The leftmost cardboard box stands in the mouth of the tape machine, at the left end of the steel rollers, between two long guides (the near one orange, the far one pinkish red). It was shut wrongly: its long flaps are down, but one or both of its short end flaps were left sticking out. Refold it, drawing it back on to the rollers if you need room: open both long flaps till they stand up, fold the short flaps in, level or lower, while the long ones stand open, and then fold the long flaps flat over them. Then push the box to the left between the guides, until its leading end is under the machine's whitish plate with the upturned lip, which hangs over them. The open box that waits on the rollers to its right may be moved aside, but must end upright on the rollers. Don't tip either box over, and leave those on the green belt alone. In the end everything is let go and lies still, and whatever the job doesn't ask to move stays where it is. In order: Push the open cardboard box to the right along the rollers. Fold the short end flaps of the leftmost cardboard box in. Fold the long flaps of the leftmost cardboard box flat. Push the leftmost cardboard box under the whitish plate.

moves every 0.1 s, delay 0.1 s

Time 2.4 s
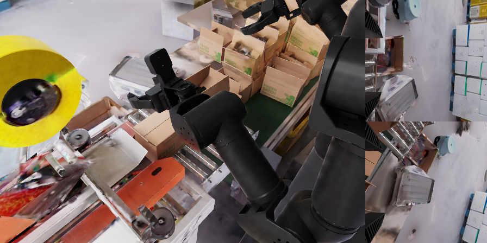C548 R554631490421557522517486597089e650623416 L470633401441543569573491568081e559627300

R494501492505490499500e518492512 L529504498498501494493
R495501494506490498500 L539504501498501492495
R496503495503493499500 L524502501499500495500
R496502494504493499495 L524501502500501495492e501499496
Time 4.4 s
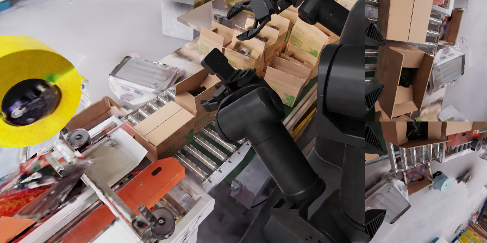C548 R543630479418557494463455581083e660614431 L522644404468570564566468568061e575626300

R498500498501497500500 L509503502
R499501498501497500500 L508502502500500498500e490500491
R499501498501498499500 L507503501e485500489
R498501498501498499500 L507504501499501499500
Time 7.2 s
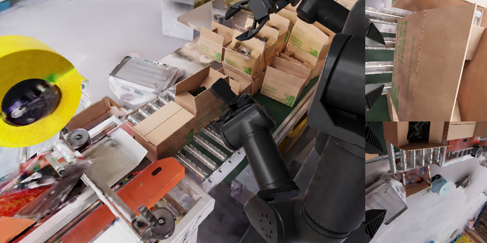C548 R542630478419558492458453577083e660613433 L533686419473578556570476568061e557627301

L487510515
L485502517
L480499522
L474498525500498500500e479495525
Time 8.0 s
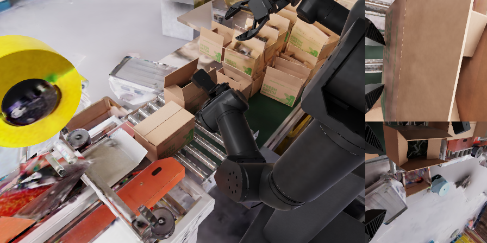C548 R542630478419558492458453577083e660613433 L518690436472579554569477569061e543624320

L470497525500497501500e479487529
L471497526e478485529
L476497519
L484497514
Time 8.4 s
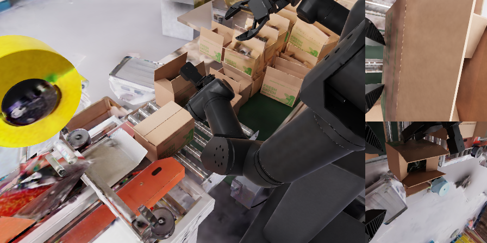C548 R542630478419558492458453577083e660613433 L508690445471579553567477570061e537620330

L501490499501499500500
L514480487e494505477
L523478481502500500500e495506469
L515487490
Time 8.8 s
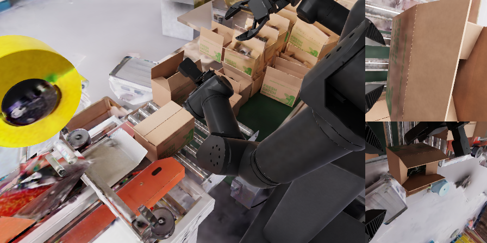C548 R542630478419558492458453577083e660613433 L509685443470579554566477571061e535620328

L515485491502501500492
L516477486502500500492
L519473483502500499494
L512483490e494500486
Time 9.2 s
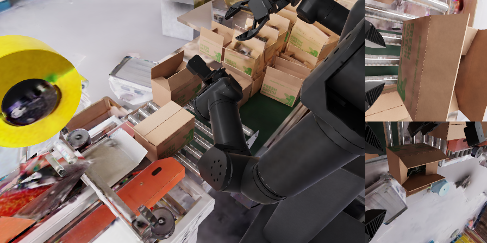C548 R542630478419558492458453577083e660613433 L515677438470577556567476570055e535621320

L508482490502500500500e492498487
L509475485
L513469484502500500500
L508481491
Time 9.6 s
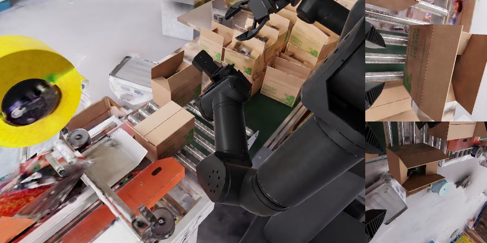C548 R542630478419558492458453577083e660613433 L519668432469576557566474570053e533621313

R496502492502495499500 L503482488502500500493
R492504484504491499500 L502476481502499500493
R490505481505490500500 L502470478502499500494
R494503489503495500500 L502482488
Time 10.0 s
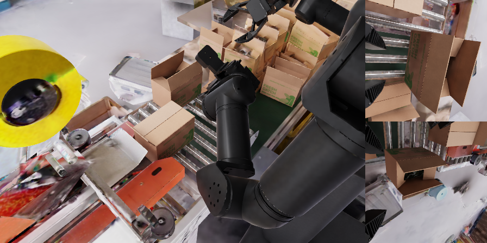C548 R540631473420559487452450572083e660613434 L521659426469575558566473570048e532621307

R494503490503495500500 L496484486501500500495
R491503485505492500500 L493480477502500500500
R490505481505491499500 L490476473
R494502489503495500500 L495486484
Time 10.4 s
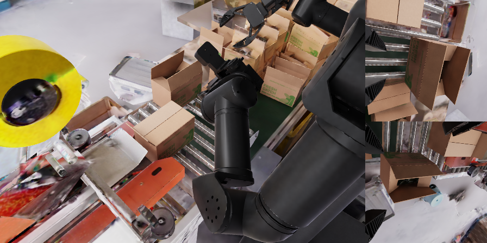C548 R537633467422560483444446563083e659612435 L519651418469574560566471570043e530619299

R494502489503494500500 L491489484501500501500
R491504485505492499500 L486488475502500500500
R489504481505491499500 L481485470
R494502488503494500500 L489491483
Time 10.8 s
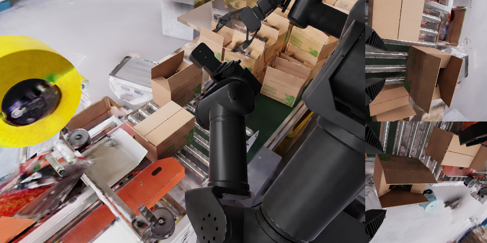C548 R534634462424562479438443554083e657611437 L515646409469573561566470569043e527616290

R494503489503494500500 L488493484502499501493
R492504485505492500500 L484494476502499500493
R490504481505491500500 L477494470502499500494
R494502490503495500500 L486496483
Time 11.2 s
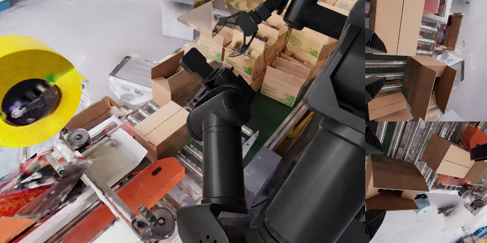C548 R531636455427564475433440544083e655611439 L509644401469571563565468569037e525610279

R493502490503494499500 L485499482500499501495
R491504485505492499500 L482499477501500500500
R490504481505491500500 L475499472502499500500
R494502488503494500500 L485499483
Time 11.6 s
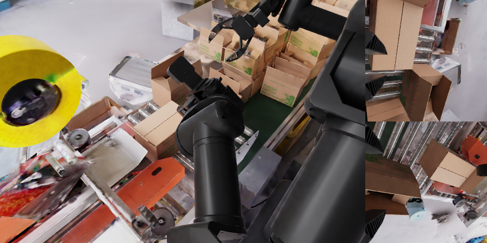C548 R528638450430566471428439533083e652611441 L501643392468570564565467568032e523601269

R493502489503494500500 L485502483
R491504484504492500500 L480503478501500500500
R490504480505491499500 L473504472501499501500e501472476
R493502488503494499500 L485504482e503485486
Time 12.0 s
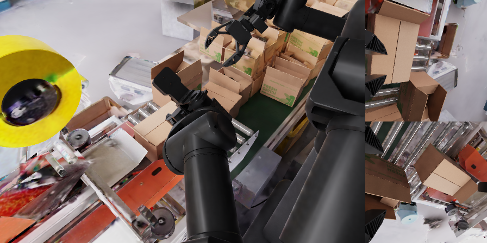C548 R526640444434568468425437522083e648611442 L494643384468569566565465568032e521591260

R493501488503494500500 L483505483500499500500
R491504485504492500500 L477506481502500500500
R490504481504491500500 L473508477
R493502488503495500500 L483507483
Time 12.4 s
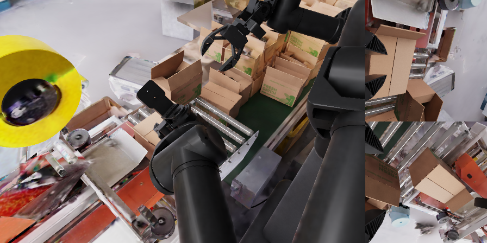C548 R523641438438570465423437510083e644611444 L486645377468567567565464567032e521583255

R494501490503496500500 L486506488500499500500
R495501490503495500500 L486505490
R495501491502495500500 L485505490501499500500
R495501493502496500500 L488504493
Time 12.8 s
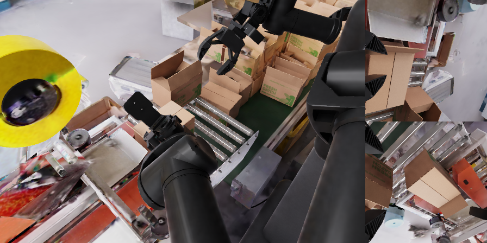C548 R521642434440572464423437502083e640611444 L480647372468567567564463567032e521579253

R496500494502497500500 L491504494
R497500495 L492502495
R497500496501498500500 L493502496
R497500496 L494502496e503503499
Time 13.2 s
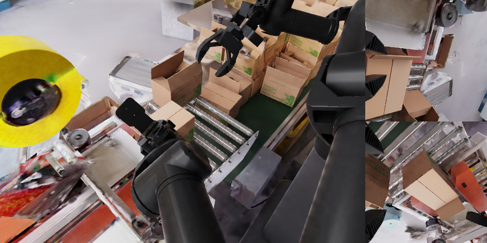C548 R520643432442573464423437498083e638611444 L476649370468567567564463568032e521578252

R497499496501498500500 L494502496e504503499
R497500495 L494502496501500501500
R497500497501498500500 L495501497
R499500498 L498501499
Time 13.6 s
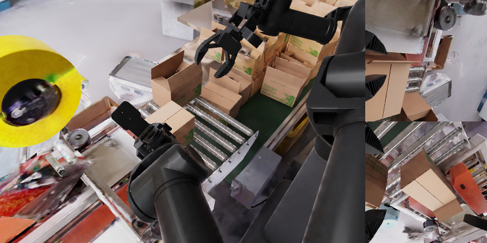C548 R519643430443573463423437495083e637611444 L474650368467566568564463567032e522578252

hold
hold
hold
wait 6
R498502498502496500500 L493509510501500499487
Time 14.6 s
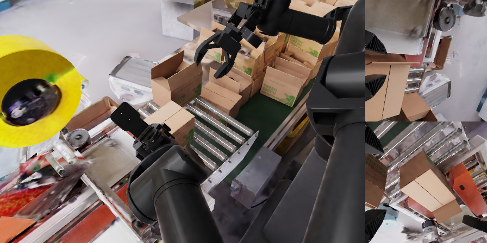C548 R519643430443573463423437494083e636611445 L473650368467566568564463567032e522579252

R496505496505492499500 L487518519501500498487
R495506497505493499500 L486517520501500499490
R495506496505492499500 L488512520501500500490
R495508495506489499500 L490514520501500500492
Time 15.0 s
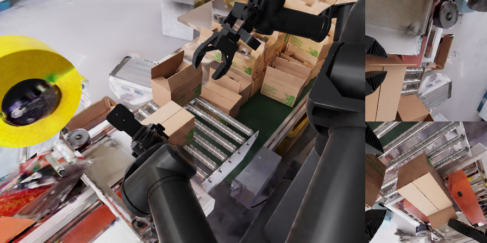C548 R517645428447576462423438482083e632609446 L469656374468566568563461567019e521588258

R496505498504493500500 L494508513501500500483
R498502501 L497502504500500500486
L498499500500500500493
hold
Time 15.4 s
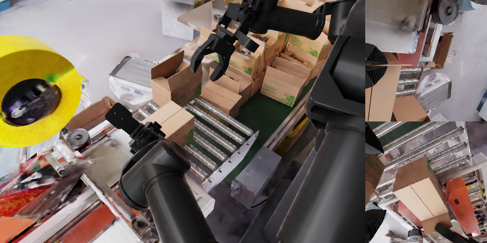C548 R516646427451578461425440474083e628608448 L468659379468565569564461566002e520593262

hold
hold
R497504497503495500500 L503499504502499498499
R495507494506490499500 L507500507504499496498
R493507493506488499500 L515501514507500494499
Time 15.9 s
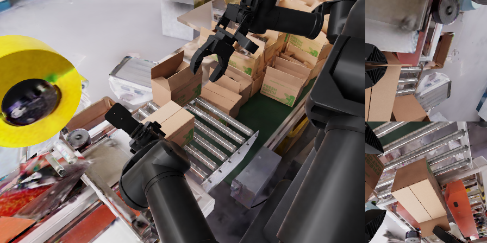C548 R515648427453579461426440468083e626607448 L468659379469565570562459566002e521594263

R494507495506490499500 L521502518507501493498
R495505498504494499500 L520503515505501494499
R496504497503494500500 L518502513505501495498
R497504497504494500500 L516501512505500495498
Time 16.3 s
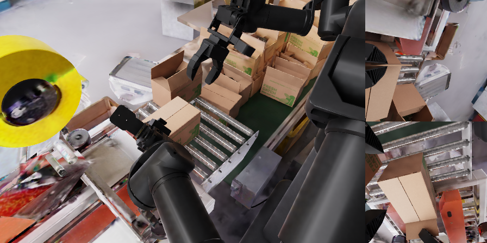C548 R513650424459583461431444454083e618604449 L473659385473561575559449563002e523598264

R497503497503495500500 L515502511504500495499
R497502497502496500500 L512501509503501497498
R498503499502497499500 L510501507503501497498
R499502498 L509501506502500498498
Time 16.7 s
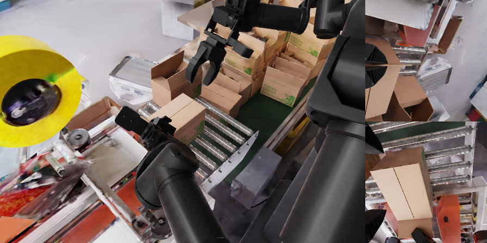C548 R512652423462584462434446447083e615603449 L477660388476558578556443560002e525600265

R498503498502496500500 L508501505502500498498
R497504497504494500500 L508501505502501498498
R496503497504494500500 L508501505502501497498
R497503497503494500500 L508501505502501497498
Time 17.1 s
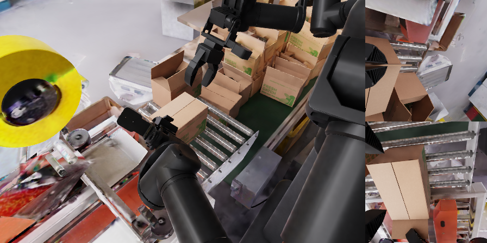C548 R512653422464586463438449441083e611602449 L479660390477557579555441559002e525601266

R498502498502497499500 L507501504
L506501502
L505501502
L505501502
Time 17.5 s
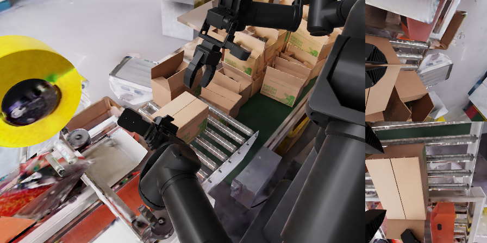C548 R511654422466587464440451437083e609600449 L479660390478556580554439558002e526602266

L505501502
L505501502
L505501502
L504500501
L504500501
L504500501
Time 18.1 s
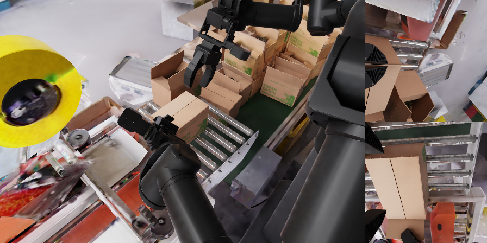C548 R511654422466587464440451437083e609600449 L480660391478556580554439558002e526602266

L503500501
L503500501
L503500501
L503500500
L503500500
L503500500e504503500
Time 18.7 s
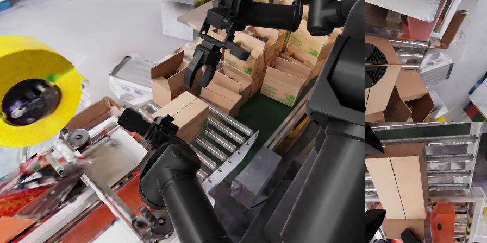C548 R511654422466587464440451437083e609600449 L480660391479556580554439558002e526602266

L502500500
hold
hold
hold
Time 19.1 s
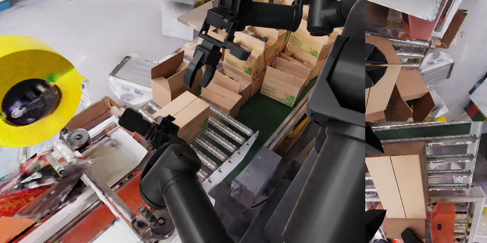C548 R511654422466587464440451437083e609601449 L481660391479556580554438557002e527603267

hold
R502514494
R503527488500501500500
R505526487
R503521491
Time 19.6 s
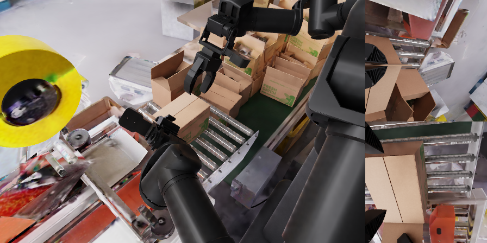C548 R511660419466587465439451438083e609603447 L481660391479556580554438557002e527603266

R500520495
R498514493
R494505491
R494493494
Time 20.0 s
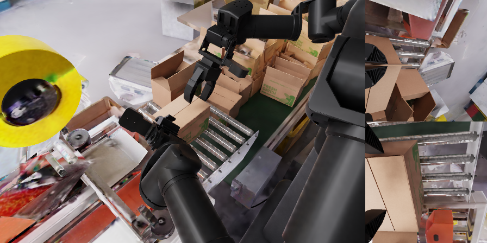C548 R511666417466587465439451438083e609604445 L481660391479556580554438557002e527603266

R497486496
R497480496
R496478497
R499484505
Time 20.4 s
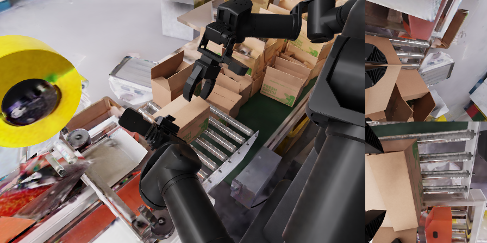C548 R511662416468588465438452437084e608604445 L481660391479556580554439557002e527603266

R503490513
R495507517
R486522517
R485522512
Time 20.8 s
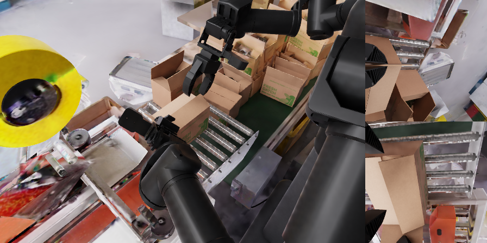C548 R509662420466587464439450438083e607602447 L480660391479556580554439557002e527603266

R489511503
R490503493
R493493493e497495503
R496485496e501494506
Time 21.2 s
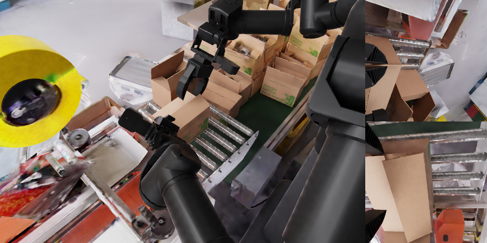C548 R505666421467588465438452438084e601600445 L480660391479556580554439557002e527603266

R497479495
R496479496
R500486498
R502492499
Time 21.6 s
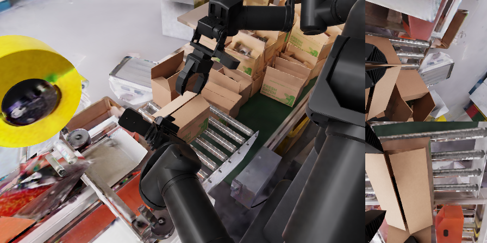C548 R505661421467588466438452438084e602598447 L480660391479556580554439557002e527603266

R505496499
R506498501
R506499503
R507500505
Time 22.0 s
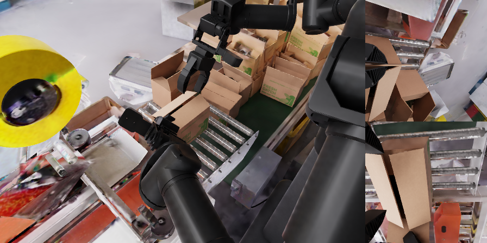C548 R506659421466587464439451438083e604599448 L480660391479556580554439557002e527603266

R505500503
R503500502
hold
hold
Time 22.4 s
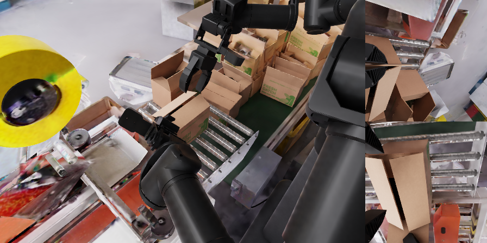C548 R507659422466587464439451438083e605599449 L480660391479556580554439557002e527603266

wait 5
R503508495
R506516491
R499513487
R491505485
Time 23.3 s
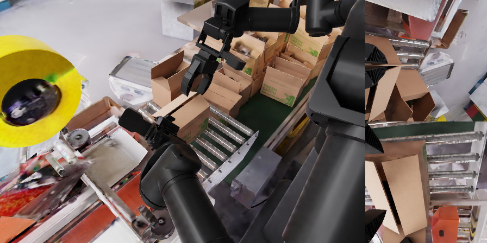C548 R509662420466587465439451438083e606601448 L480660391479556580554439557002e527603266

R488494487
R492489492
R491488491
R489489488
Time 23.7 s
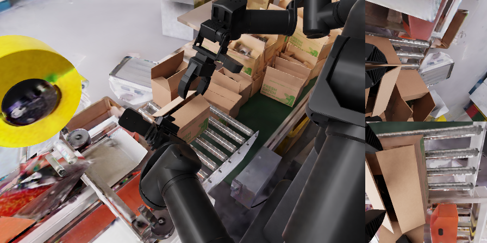C548 R506662417467588466438452438084e604601446 L480660391479556580554439557002e527603266

R494482481
R501476474498500503500
R511481468497499503495e518509502 L502500501
R523497475499500500506e523510502
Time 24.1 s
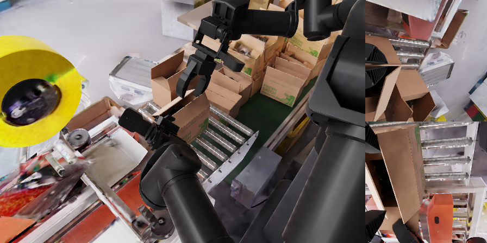C548 R506655410465587464439450439084e605602445 L481660391479556580554439557002e527603266

R509508493
R491512507
R482516517
R484520515
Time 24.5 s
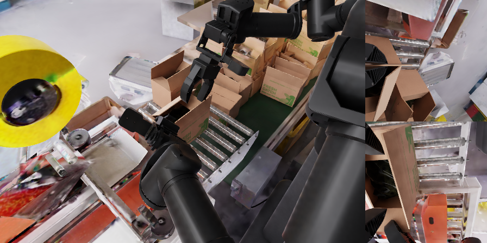C548 R507658409465587464439450439081e607603446 L481660391479556580554438557002e527603266

R485505515
R483487517
R476482521
R474488525
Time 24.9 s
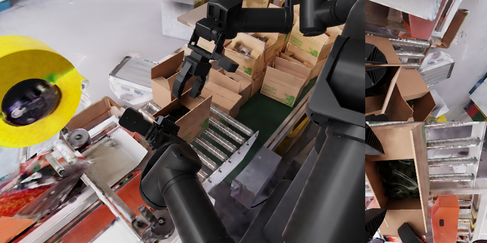C548 R501658415466587464439450439081e600598446 L481660391479556580554438557002e527603266

R479493521
R499493504
R513492492e518505510
R514494489e518505510
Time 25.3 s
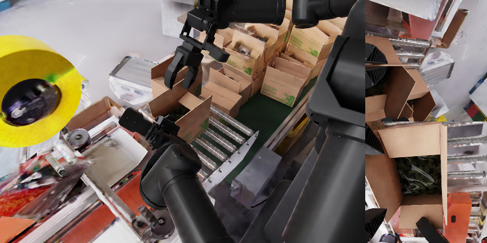C548 R496654420465587464438450439081e594593447 L481660391479556580554438557002e527603266

R516486494
R520475494
R512481497
R502494498
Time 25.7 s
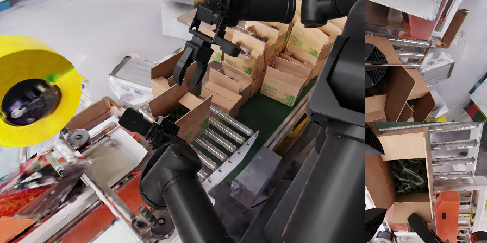C548 R503647418466587464438451439081e602595451 L481660391479556580554438557002e527603266

hold
hold
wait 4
R502499504501499503480 L501499504499500501514
R505498508501499505480 L503498508499500502513
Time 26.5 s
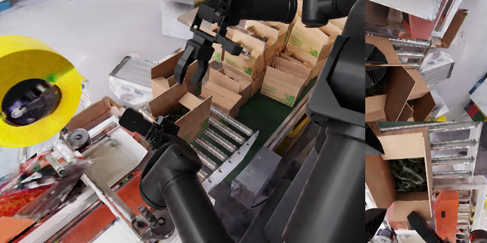C548 R503647418465587464439450438079e604595452 L481660391479556580554439557003e526603267

R507498512501500505464 L506493515493504500529
R506497511501500505473 L506490518486508498523
R506497511500500505463 L505483527485509498533
R506497512500499505474 L509486532485509498523
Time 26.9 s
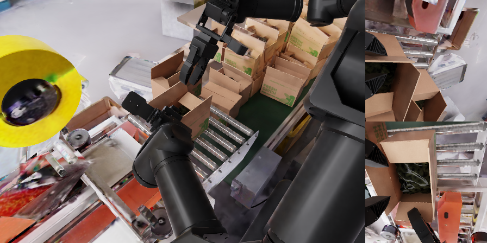C548 R506646422459584465444446437041e609595454 L485659396487569572557446562032e521604274

R500499507501500505484 L513498532488507499519
R494499502502500505494 L511509528489505501509
R492499498502499505500 L510523516490504501500
R491499498501500505500 L505527510493502500500
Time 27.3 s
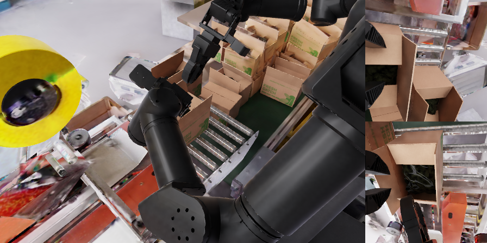C548 R505646425453582467448444436021e612596455 L490661407494581558563458565054e513606292

R491499496500500504500 L497504499493501500481
R491500496501500503500 L494478494493502501481
R491500497501500503500 L489467496495501502486
R495500498 L492481498498500501494
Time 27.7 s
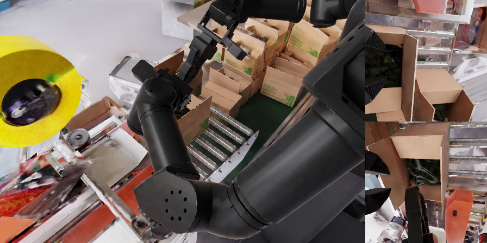C548 R501645424448579468452442435021e611596454 L491660406496587550565465568039e511606297

R496501498 L497486496498500501479
R495501498500500501500 L500486492497500501480
R495500498 L499484494498501502486
R497500500500500501500 L498488494498500502495
